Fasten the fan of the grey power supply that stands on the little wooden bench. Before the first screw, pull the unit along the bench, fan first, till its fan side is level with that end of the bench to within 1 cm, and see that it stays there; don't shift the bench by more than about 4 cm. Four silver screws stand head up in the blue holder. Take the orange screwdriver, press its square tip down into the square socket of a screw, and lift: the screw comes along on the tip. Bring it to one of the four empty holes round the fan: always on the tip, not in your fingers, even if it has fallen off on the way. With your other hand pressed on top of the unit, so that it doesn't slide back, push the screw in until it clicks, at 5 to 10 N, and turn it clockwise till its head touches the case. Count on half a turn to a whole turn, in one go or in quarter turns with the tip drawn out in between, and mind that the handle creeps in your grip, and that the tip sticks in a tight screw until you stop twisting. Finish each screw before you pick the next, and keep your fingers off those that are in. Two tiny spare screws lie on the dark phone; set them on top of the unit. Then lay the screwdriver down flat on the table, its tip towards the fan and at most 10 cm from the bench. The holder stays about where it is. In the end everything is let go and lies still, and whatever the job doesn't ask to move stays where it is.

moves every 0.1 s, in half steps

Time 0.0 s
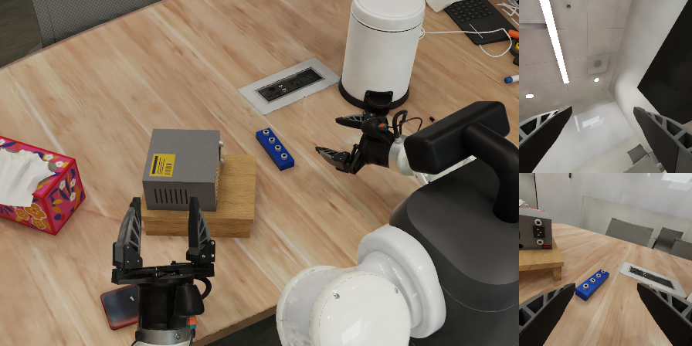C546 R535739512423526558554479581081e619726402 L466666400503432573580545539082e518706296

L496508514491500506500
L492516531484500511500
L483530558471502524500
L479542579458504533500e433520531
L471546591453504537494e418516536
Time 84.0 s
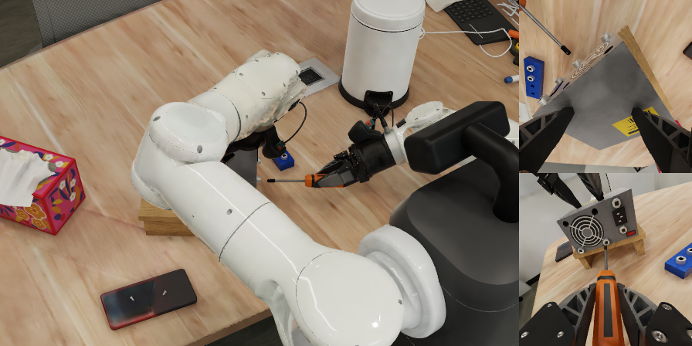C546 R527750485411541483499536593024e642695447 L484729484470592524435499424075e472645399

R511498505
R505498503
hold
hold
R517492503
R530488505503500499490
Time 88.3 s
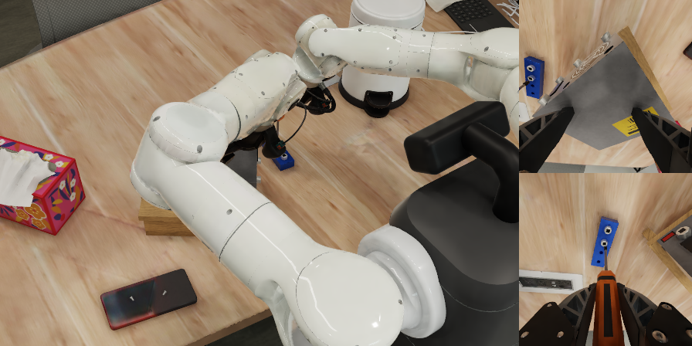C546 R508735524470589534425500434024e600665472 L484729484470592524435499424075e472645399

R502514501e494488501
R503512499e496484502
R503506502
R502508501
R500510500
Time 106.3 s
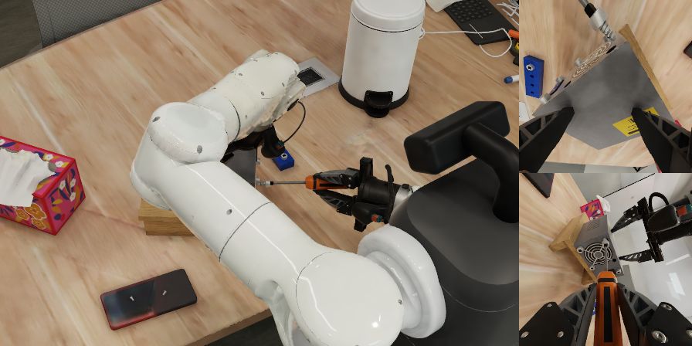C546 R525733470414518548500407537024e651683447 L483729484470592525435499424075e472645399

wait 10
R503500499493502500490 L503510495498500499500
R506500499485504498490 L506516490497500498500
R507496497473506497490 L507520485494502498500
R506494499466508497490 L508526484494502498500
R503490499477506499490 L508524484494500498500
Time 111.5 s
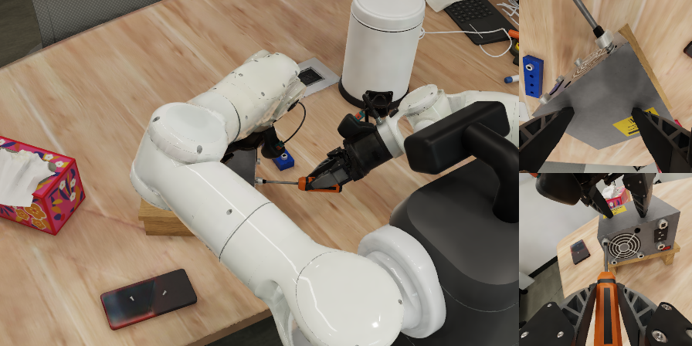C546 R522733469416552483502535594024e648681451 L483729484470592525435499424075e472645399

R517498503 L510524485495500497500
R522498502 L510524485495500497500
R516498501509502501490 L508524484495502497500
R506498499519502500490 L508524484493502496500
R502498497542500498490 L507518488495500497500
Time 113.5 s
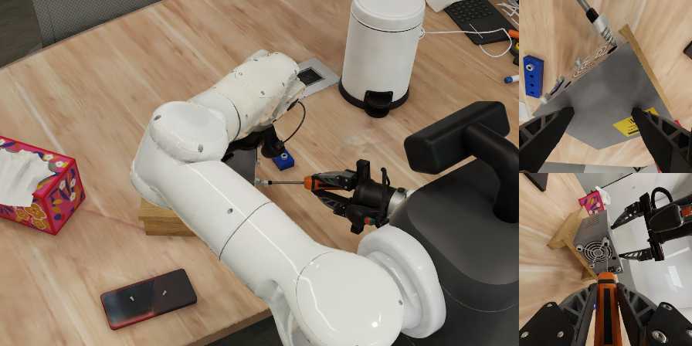C546 R524732469418520554501407536024e651689444 L483729484470592525435499424075e472645399

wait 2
R507500500472504499490 L503508495
R510500499443510497490 L505514492497500498500
R497486501466506502490 L507520488
R486484500495500504490 L508526484494502498500
R485496502 L508524484494502498500
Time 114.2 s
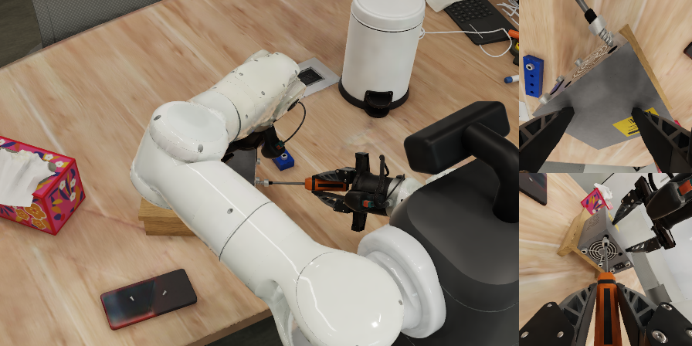C546 R524733469420534550502419558024e652687444 L483729484470592525436500423075e472645399

R485498502 L508524484494502498500
R486498503 L508524484495502497500
R487498501 L508524484495502497500
R490500501 L510524485495502497500
R493500500 L510524485494500498500
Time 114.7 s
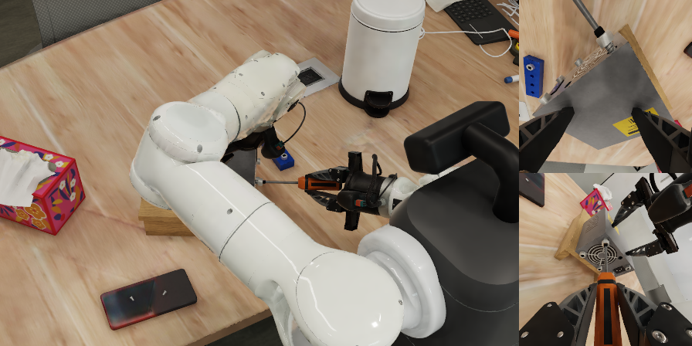C546 R521733469420534550502419558024e649689445 L483729484470592525435500424075e472645399

R494500501 L507524485494500498500
R493498500 L507524485494502498500
R496498500 L508524484493502496500
L508524484493502496500
R503500499 L507524485495500497500
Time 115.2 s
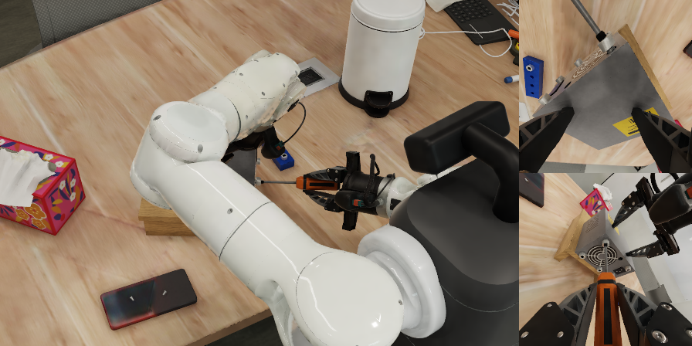C546 R520733469420534550502419558024e649690445 L483729484470592525435499424075e472645399

R504500500 L509524486495500497500
R504500500491500499490 L507524485495500497500
R503500499483500501490 L507524485495500497500
R502498501466500502490 L507524485495500497500
R502498501450500501490 L507524485495500497500
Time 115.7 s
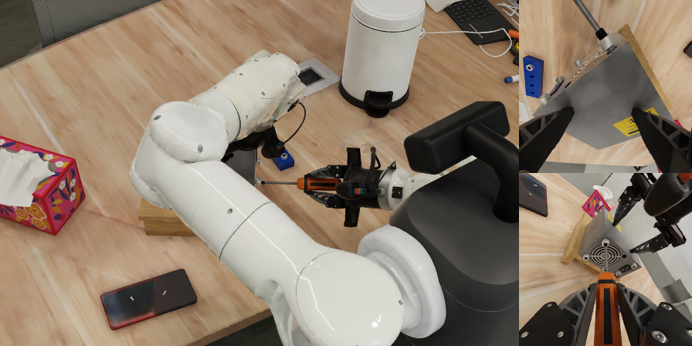C546 R521733469420543542502432573024e650687445 L483729484470592525435499424075e472645399

R501496503445500501490 L507524485495500497500
R500496504442500501490 L507524485495500497500
R501496503440500502490 L507524485495500497500
R501496503440500502490 L507524485495500497500
R500498504440500502490e494506501 L507524485495500497500
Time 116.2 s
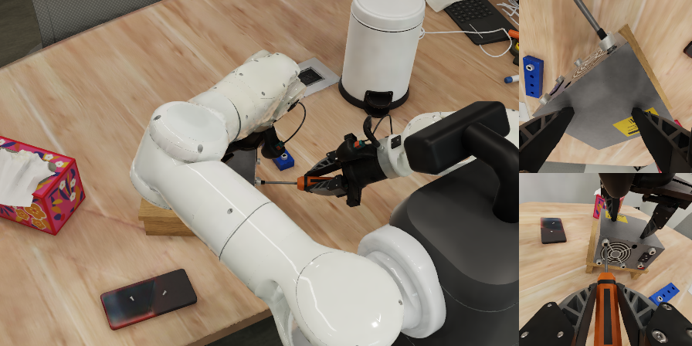C546 R521733469419558513503482598024e651683447 L483729484470592525435499424075e472645399

R500498504440500502490e490514501 L507524485495500497500
R500498504440502502490 L507524485495500497500
R500498504441502503490 L507524485495500497500
R500500504451500502490 L507524485495500497500
R500500504458500502490 L507524485495500497500
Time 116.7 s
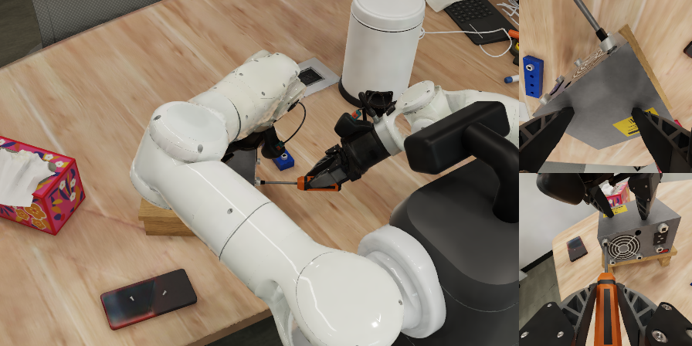C546 R521733469418555483503532595024e647687449 L483729484470592525435499424075e472645399

R500500504471500501490 L507524485495500497500
R500500504483500501490 L507524485495500497500
R499498502503502499490 L507524485495500497500
R502500501520502498490 L507524485495500497500
R507498500514500500490 L507524485495500497500
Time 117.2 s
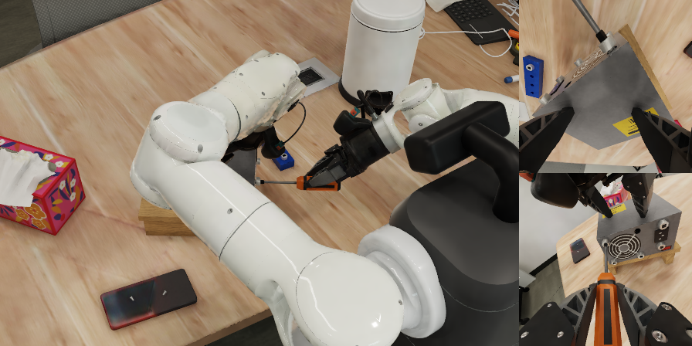C546 R521732469418555482503535594024e647687449 L483729484470592525435499424075e472645399

R510498499 L507524485495500497500
R516500501 L507524485495500497500
R523500501 L507524485495500497500
R516498501509500501490 L507524485495500497500
R506498499519500500490 L507524485495500497500
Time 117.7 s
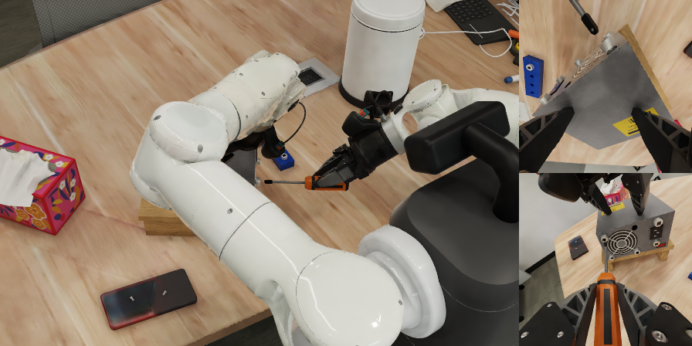C546 R525733469418556485503530595024e650684448 L483729484470592525435499424075e472645399

R499496497543500499490 L506518490
R500496496562500499490 L504512493497500498500
R500496486577496499490 L502506497498500499500
R500500486586498495490 L500500500500500500500
R498500480588498496490
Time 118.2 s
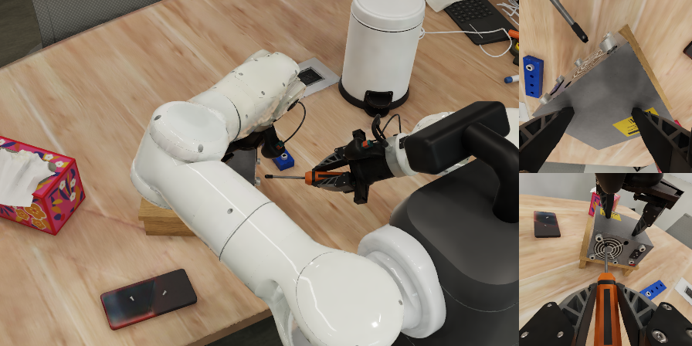C546 R525732472420554527504461592024e654681445 L483729484470592525435499424075e472645399

R499502478587496498490
R498508477578498497490
R497512482570500497490e488552478
R498512485556498498490
R504516490544500495490
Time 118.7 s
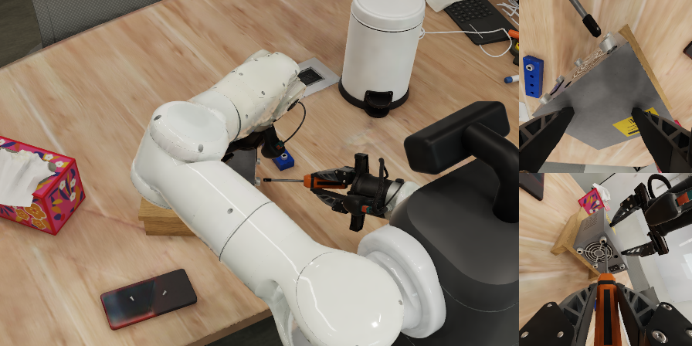C546 R524731469420527554502412547024e652690441 L483729484470592525435499424075e472644399

R502508497530500498490
R500506496517500499490
R502504501507500500490
hold
hold
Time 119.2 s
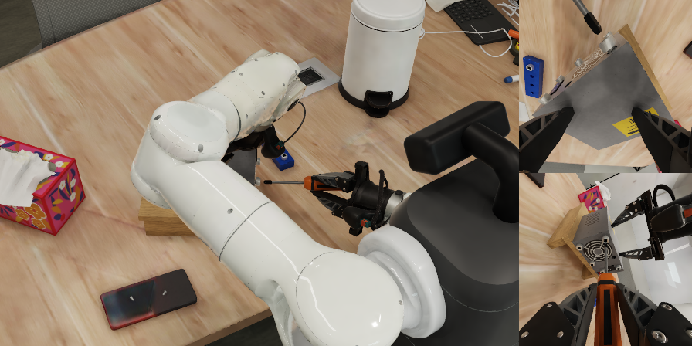C546 R524732469421521557501407536024e651692441 L483729484470592525435499424075e472644399

hold
hold
R517502499497500501490
R535504501494500498490
R535522505469500500490
R523536512446500504490
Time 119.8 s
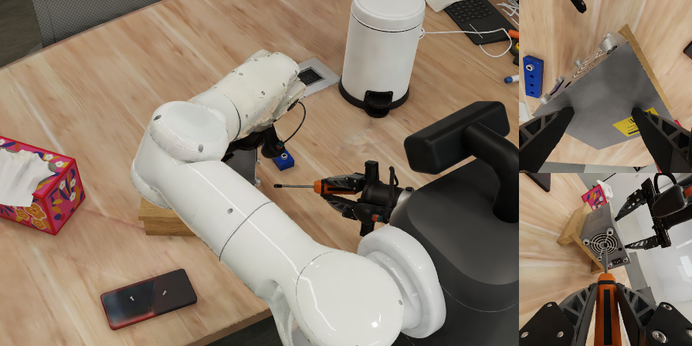C546 R530736469420531552501415552024e654687441 L483729484470592525435499424075e472644399

R512538519437502503490
R505540522435502502490
R501538524437500503490
R502540530437500503490
R503540533437502503490
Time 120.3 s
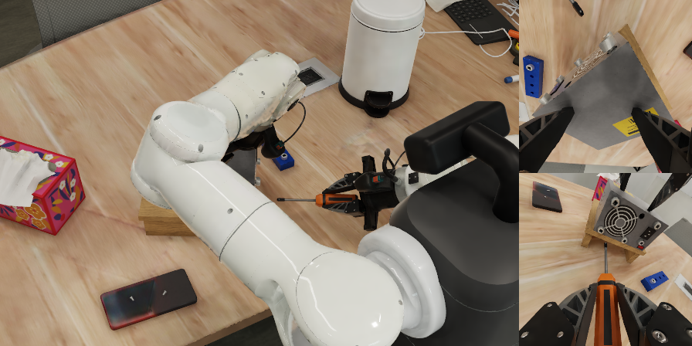C546 R531749472420555524502463593024e655682443 L483729484470592525435499424075e472644399

R503542533437502503490
R500544526446500504490
R502548527456502503490
R501546517474502500490
R500542512494502498490
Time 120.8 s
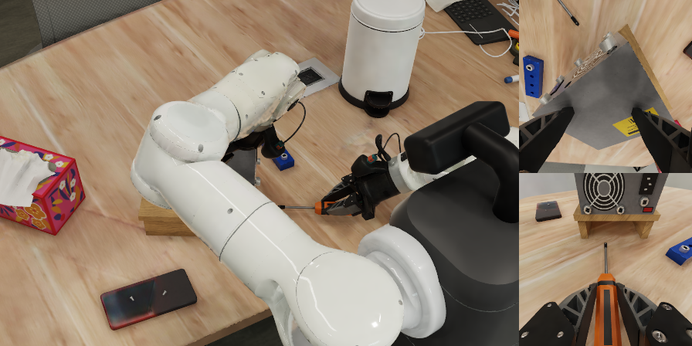C546 R532761477419559502503501600024e650688445 L483729484470592525435499424075e472644399

R498528499e492524490
R499518497e496518491
R500508500
hold
R498500499499500502514
